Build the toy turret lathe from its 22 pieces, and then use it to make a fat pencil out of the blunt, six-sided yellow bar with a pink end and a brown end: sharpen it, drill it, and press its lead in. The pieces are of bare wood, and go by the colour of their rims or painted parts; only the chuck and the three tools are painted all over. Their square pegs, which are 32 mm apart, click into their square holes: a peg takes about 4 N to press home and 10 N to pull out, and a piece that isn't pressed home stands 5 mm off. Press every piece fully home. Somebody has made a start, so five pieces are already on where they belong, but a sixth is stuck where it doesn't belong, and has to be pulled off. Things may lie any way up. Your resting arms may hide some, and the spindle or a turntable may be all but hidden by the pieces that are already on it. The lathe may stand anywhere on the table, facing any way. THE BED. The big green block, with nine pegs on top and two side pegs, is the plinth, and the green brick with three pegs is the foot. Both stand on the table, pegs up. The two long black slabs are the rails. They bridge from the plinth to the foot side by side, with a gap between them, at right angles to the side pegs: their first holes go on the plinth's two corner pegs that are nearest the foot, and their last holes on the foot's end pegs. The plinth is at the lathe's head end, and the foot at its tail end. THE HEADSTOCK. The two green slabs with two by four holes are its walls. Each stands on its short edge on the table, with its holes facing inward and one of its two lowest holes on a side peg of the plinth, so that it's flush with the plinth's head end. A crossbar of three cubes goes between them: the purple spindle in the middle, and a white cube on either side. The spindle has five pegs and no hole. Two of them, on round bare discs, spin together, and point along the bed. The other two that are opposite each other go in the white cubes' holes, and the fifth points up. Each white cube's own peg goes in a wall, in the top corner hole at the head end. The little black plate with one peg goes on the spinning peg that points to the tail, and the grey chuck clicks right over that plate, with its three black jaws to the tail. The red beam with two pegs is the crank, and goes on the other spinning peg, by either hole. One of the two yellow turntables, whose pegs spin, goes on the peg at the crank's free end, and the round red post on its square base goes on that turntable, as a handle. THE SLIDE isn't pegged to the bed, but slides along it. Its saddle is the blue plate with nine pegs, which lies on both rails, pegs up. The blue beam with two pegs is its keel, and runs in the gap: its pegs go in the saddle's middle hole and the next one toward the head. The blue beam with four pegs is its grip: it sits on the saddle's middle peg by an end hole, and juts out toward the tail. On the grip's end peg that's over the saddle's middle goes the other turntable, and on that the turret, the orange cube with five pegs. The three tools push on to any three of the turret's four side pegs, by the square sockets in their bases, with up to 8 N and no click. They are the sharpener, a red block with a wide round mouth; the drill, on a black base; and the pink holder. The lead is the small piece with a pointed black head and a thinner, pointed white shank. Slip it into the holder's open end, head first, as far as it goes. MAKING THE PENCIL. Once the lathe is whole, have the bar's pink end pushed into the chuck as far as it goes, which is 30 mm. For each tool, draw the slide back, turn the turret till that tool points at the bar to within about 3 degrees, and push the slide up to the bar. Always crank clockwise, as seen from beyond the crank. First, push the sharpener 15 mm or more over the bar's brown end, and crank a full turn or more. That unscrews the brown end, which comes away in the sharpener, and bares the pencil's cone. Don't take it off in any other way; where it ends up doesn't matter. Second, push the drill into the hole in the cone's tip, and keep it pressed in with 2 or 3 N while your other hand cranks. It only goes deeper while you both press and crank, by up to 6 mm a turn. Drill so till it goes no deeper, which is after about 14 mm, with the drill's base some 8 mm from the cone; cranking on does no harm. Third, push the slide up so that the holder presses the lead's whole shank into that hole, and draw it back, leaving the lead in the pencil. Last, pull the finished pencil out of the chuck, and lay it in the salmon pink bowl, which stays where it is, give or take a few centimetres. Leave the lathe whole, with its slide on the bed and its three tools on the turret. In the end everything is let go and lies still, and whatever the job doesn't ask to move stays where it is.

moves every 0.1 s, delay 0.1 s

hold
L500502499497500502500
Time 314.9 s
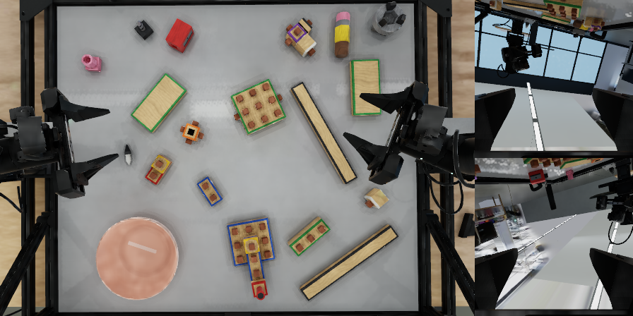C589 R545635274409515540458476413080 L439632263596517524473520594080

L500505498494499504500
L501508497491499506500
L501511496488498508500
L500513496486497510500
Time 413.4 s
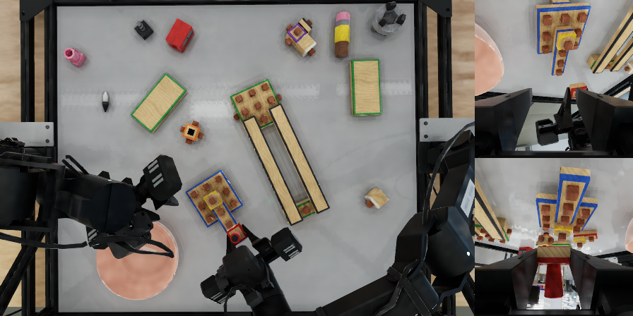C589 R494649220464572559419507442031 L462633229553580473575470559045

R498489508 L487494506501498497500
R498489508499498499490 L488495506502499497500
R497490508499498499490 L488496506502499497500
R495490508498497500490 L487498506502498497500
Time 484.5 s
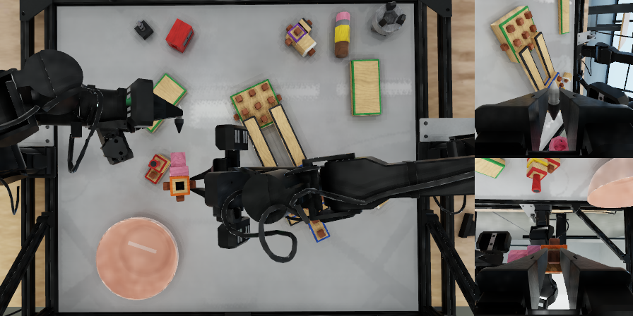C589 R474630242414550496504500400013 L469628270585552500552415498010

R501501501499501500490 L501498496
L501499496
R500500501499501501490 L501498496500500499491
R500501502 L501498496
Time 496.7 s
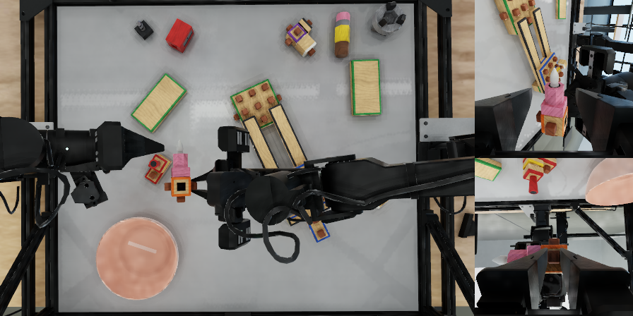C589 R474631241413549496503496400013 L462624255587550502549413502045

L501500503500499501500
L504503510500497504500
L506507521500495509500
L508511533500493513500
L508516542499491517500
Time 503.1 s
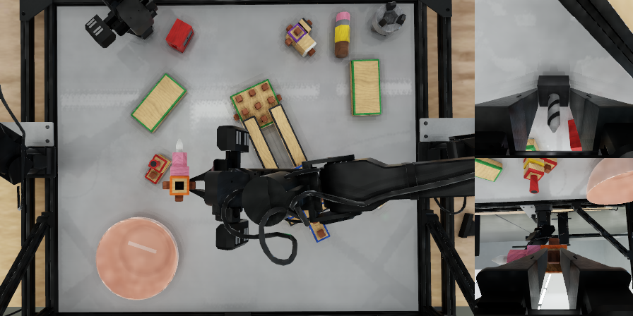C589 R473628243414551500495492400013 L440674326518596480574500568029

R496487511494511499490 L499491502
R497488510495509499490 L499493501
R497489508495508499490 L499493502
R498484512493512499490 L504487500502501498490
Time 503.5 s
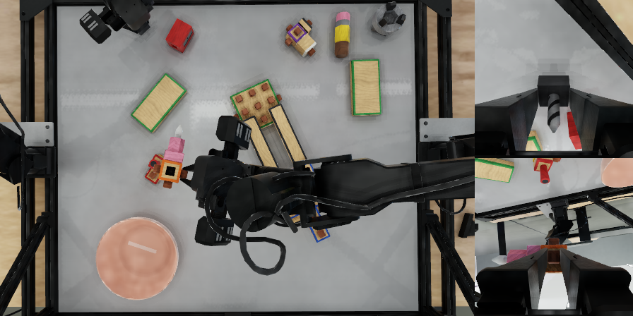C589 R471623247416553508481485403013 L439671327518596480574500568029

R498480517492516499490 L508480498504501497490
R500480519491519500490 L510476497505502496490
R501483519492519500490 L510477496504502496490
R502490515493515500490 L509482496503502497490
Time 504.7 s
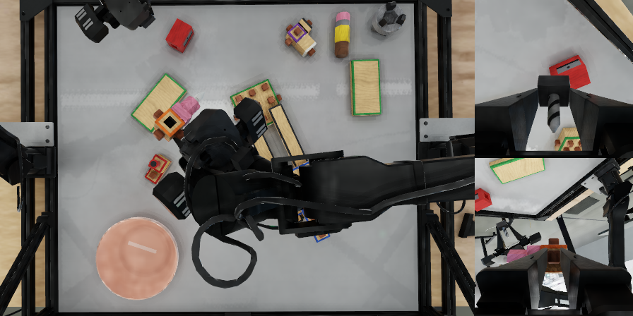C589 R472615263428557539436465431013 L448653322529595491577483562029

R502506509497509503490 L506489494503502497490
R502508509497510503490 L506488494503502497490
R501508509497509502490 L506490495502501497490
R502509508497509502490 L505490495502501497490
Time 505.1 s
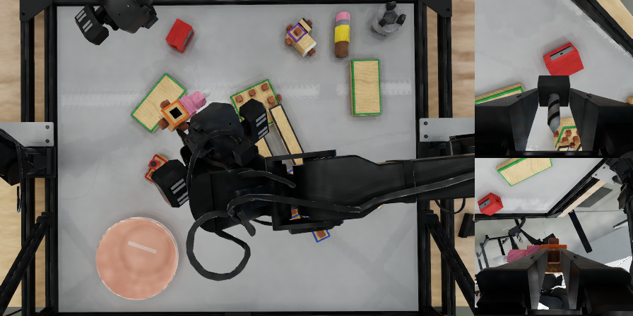C589 R472619266431556546429461442013 L451648320532594494578477559029

R502511508497509503490 L506490494502501498490
R503512509498509503490 L506489493502501498490
R502512509498509503490 L505489494503501497490
R502508506499506502490 L503493496502501498490
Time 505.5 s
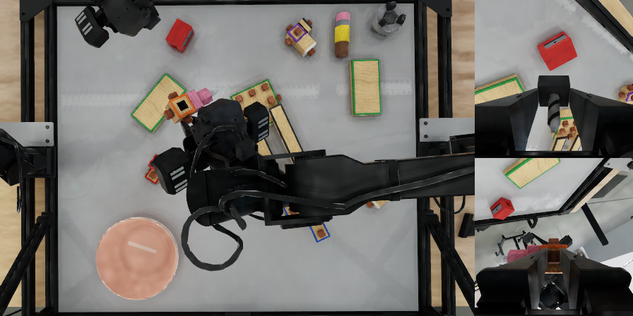C589 R474623270436555553423456453013 L453643318536593497577472557030

R502507505499506502490 L503494497501501498490
R502508506498506502490 L503493496501501498490
R502509506499506502490 L504492496502501498490
R502508506499506503490 L504493496502501498490
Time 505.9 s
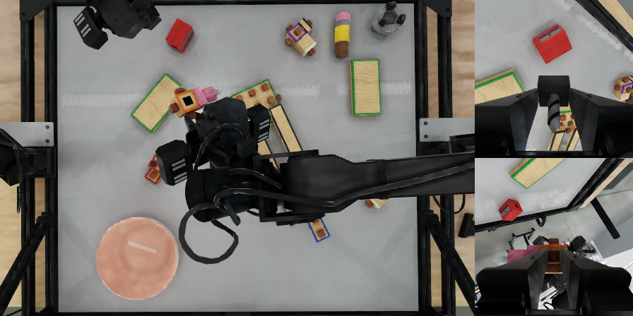C589 R475626272439555557421454460013 L454641316538592498577469555030

R502506505499505503490 L503494497
R502506504499505502490 L502495497501501499490
R502505504499504502490 L502494497501500498490
R501504503 L501496498
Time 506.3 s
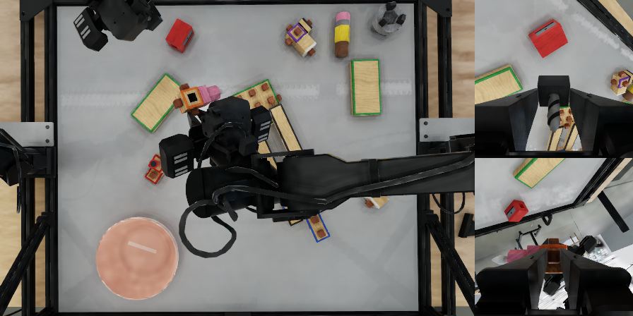C589 R475629274441554560420451465013 L455639315540592499577467554030

R500502501500502501490 L501498498501501499490
R499501501500503501490 L501497498
R499501502500503501490 L501496498
R499501502499502501490 L502496498501500499490
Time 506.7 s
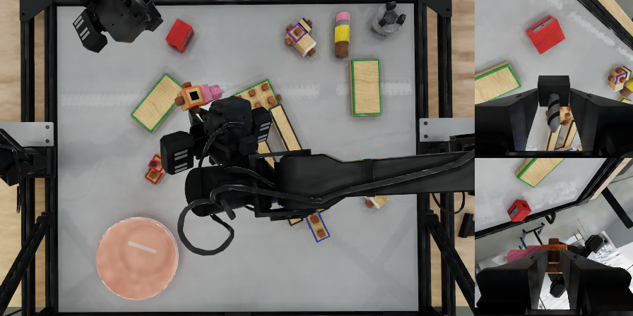C589 R475630274442553562420450468013 L456638314541591499577466553030

R499501501499502501490 L502496498
R499501501500502502490 L501496497501501499490
R499501501500503502490 L501497497
R499502502 L501496498501501499490
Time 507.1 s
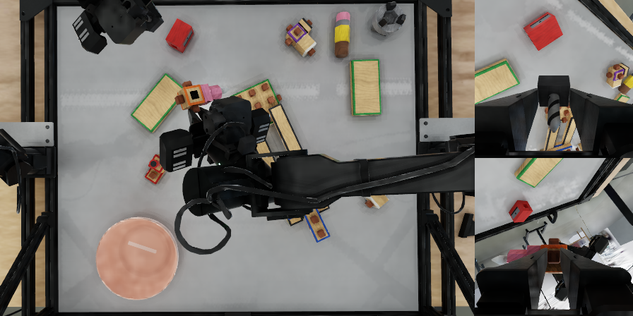C589 R475631275443552563420448470013 L456636313542591500577464552030

R498501501500502501490 L502496498
R498501501500502501490 L501496498501500498490
R499501501499503501490 L502497498
R499501502499503501490 L502496498
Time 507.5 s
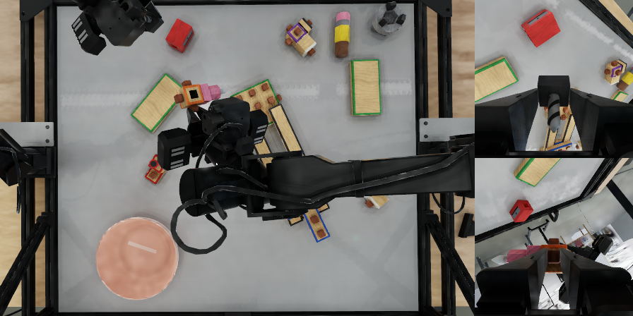C589 R474631275444552565419447473013 L457635312544590501577462551030

L501498498
hold
hold
hold
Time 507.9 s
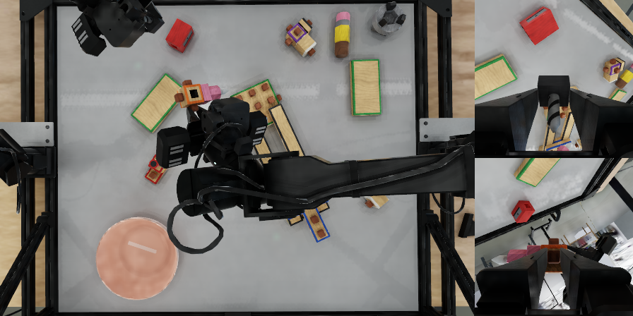C589 R474632276445552565419447475013 L457634312544590501577462552030

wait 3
L501498498501501499490
L505494490504504495490
L508489479507506491490
L511485469509509487490
L510483461510511484490
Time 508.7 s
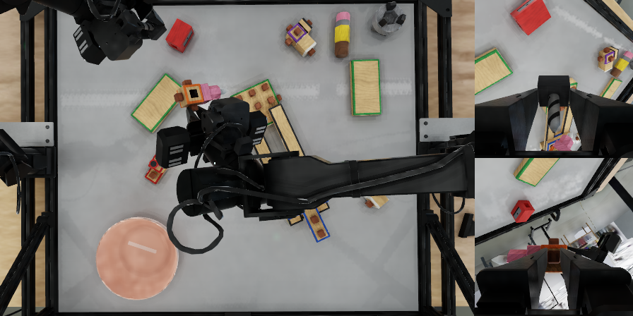C589 R474631276445552565419447475013 L460630304554584505576449542030

L509482455510513482490
L505483452510514481490
L502484453510514481490
L499488456509513482490
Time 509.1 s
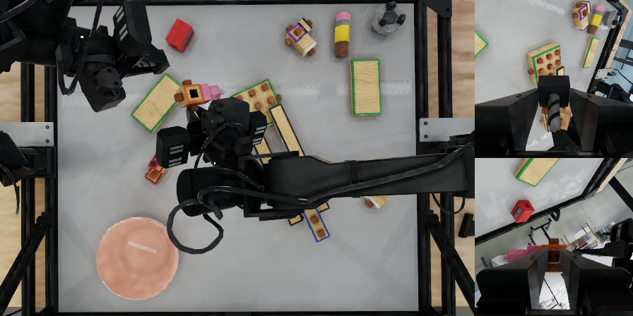C589 R474631276445552565419447475013 L462624286574567504565427519030

L497491462508511484490
L496493471506508488490
L497496483503505493490
L499498493501502497490
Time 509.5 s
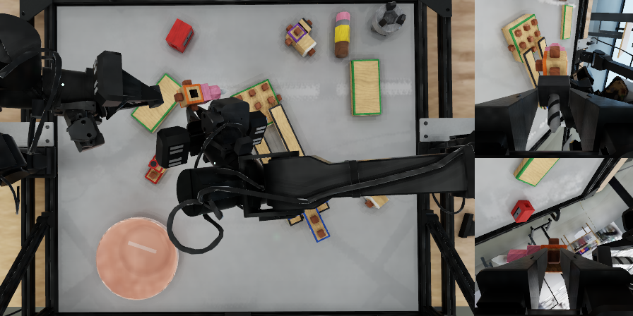C589 R474631276445552565419447475013 L461621274585553500553415505030

hold
hold
hold
hold
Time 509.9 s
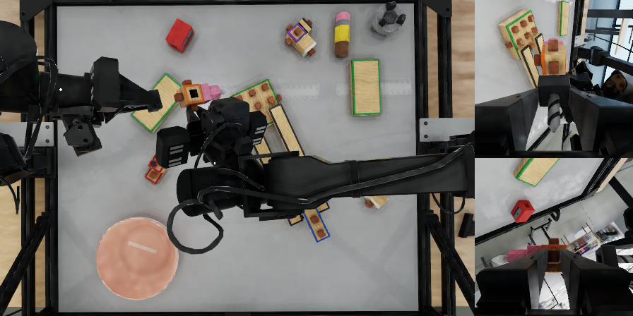C589 R474631276445552565419447475013 L461621273585553500553415505030

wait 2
L503502501
L505504501
L506504502
L506504502
L505504501499500500490
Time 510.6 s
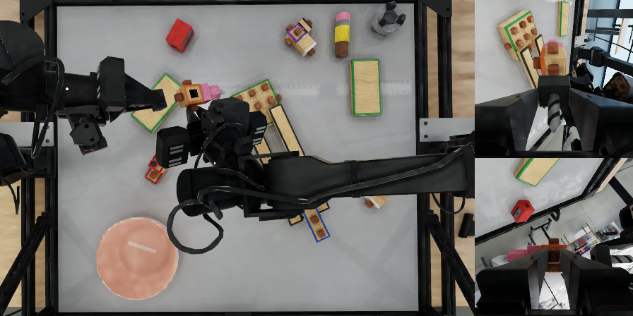C589 R474631276445552565419447475013 L463622274585553500553415505030

L505502501
L504503501
L505503501
L505502501
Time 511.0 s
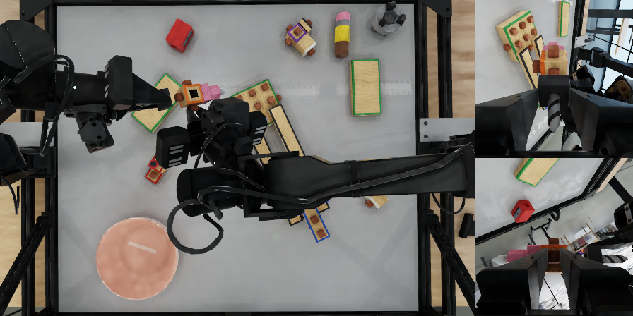C589 R474631276445552565419447475013 L465623274585552499552415505030

L504503501499501500490
L504502501
L504502501
L503501501
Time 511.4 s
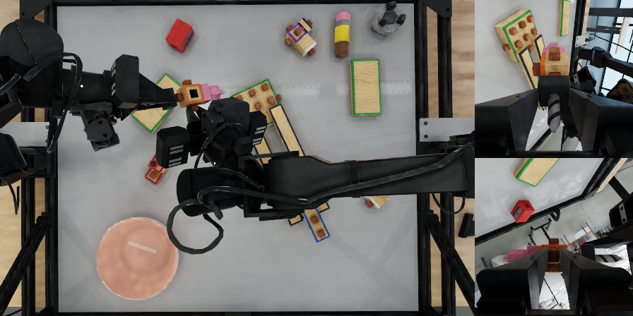C589 R474631276445552565419447475013 L466625275585553498553415506030

L503501501
L502501501
L502501501
L503501501
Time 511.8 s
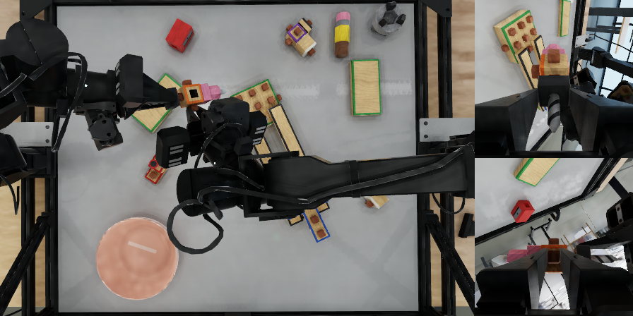C589 R474631276445552565419447475013 L467625275585552498553415506030

L504502502
L502501501
hold
hold
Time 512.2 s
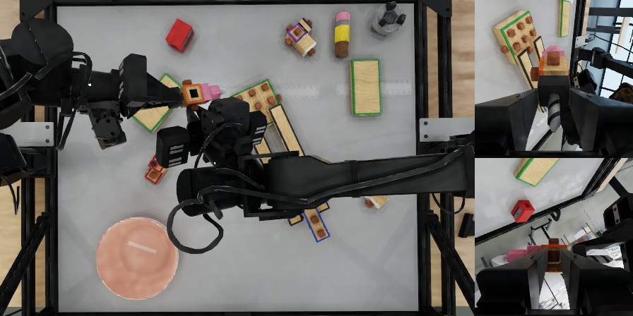C589 R474631276445552566419447475013 L468626275585552498553415506030

hold
L501501502501499498490
L502503503502499495490
L502503502502499496490
L502503501499502500490
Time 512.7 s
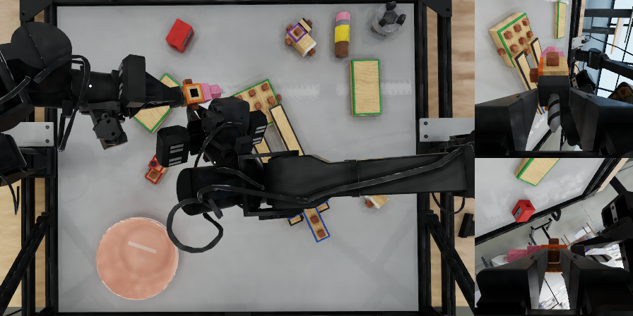C589 R475632276446552566419447475013 L468626276587549499548413504030

L502503502497505502490
L502502502497504502490
L503502501499500504490
L504503501499498506490
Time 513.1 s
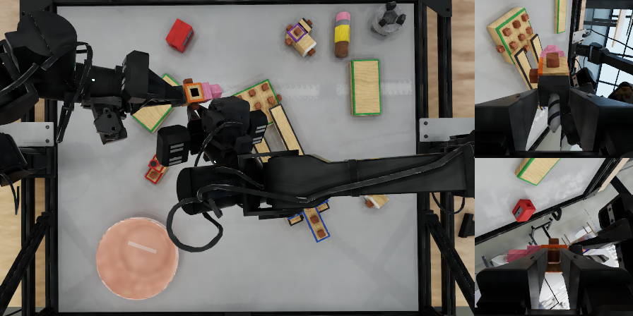C589 R475632276446552566419447475013 L469627276586551494551414505030

L502503501500498505490
L502504502502497502490
L503504502503495500490
L502503502503496499490
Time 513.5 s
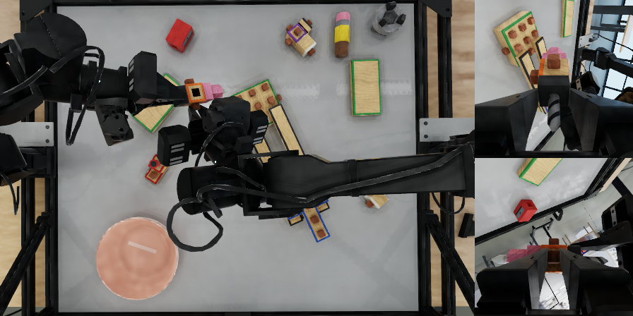C589 R475633277447553566418448475013 L470627277584554499554416505030

R499498499 L502504502502498497490
R498498498 L503505502502499494490
R498497498 L502504502501500496490
R498496498 L501502501499503498490
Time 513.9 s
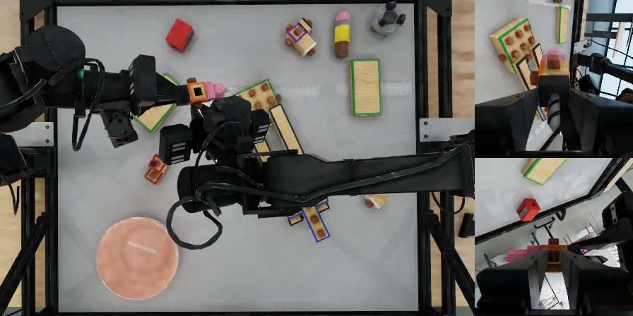C589 R476634277448553567417450476013 L471629277587550502549413504030

R497495498 L501500501497505498490
R497496498 L501500501497505501490
R497495497 L501500500497503505490
R498496497 L501500500499499506490
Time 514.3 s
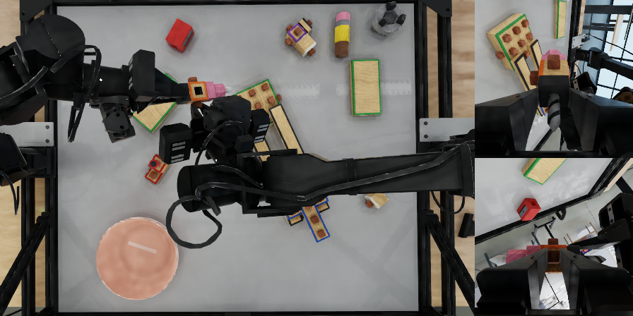C589 R476633277448553567417449476013 L471628278586552495552415505030

R498496497 L501501500501496505490
R498496498 L501502500501497501490
R498496498 L501501501501499497490
R497495498 L500503500
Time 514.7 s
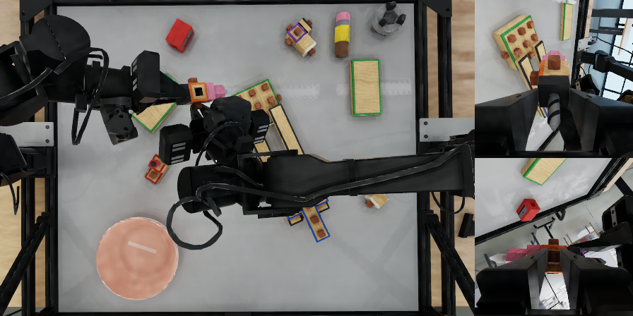C589 R476633277448553567417450476013 L471628278585552498552415505030

R498496498 L500502500
R497495498
R498496498
R498496498
R498496498
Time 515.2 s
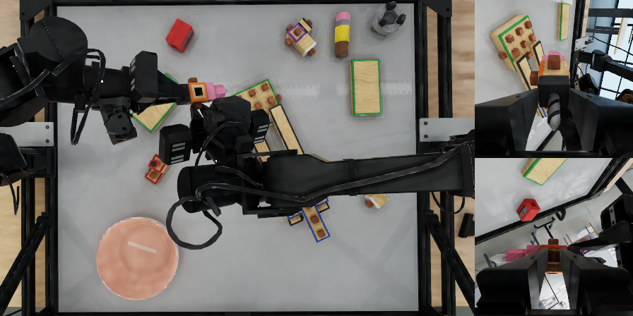C589 R476633277448553567417450476013 L471628278586552498552414505030

R498496498
R498496498
R501499501501500500490 L500500500500500500515
R504504503501501497490 L499499499500501500515
R503502502 L496495501500501500513
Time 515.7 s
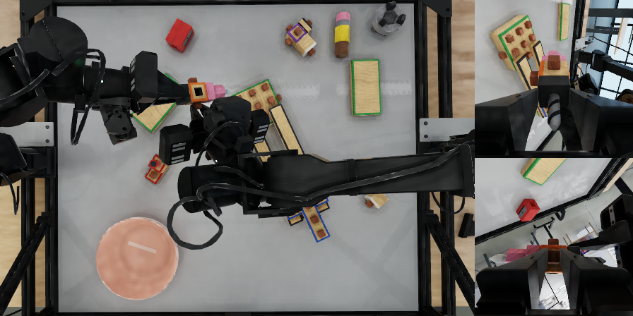C589 R475632276447552566418448475013 L471628278586552498552415505042

R502503502 L493490502
R501502501 L491488503500500501500
R501502501 L491488504
R501502501 L491489503501500501500
